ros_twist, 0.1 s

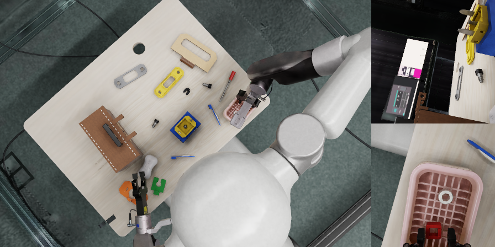R 150 -301 40, -8 18 -98, 95 30 -3, 29. L 214 177 107, 81 -59 1, -13 -20 -97, 60. Camera 182 -22 1421, 5 -4 -100, -67 -74 0

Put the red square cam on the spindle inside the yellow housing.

right_twist: {linear: {x: -0.008, y: 0.007, z: -0.027}, angular: {x: 0.00, y: 0.00, z: 0.00}}
right_gripper: {position: 0.028}
left_twist: {linear: {x: 0.000, y: 0.000, z: 0.000}, angular: {x: 0.00, y: 0.00, z: 0.00}}
left_gripper: {position: 0.061}
